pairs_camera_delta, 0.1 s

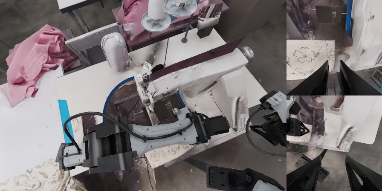R 388 91 432, -11 10 99, 85 -51 14, 60. L 206 160 596, 23 26 94, 90 -43 -10, 29. Camera 712, -7 -34 -94

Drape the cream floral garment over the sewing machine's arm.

R: position x=+0 y=+0 z=+0 grip=+1 | L: position x=-45 y=+6 z=-61 rotation rx=-1.1 ry=-2.1 rz=+0.9 grip=+2
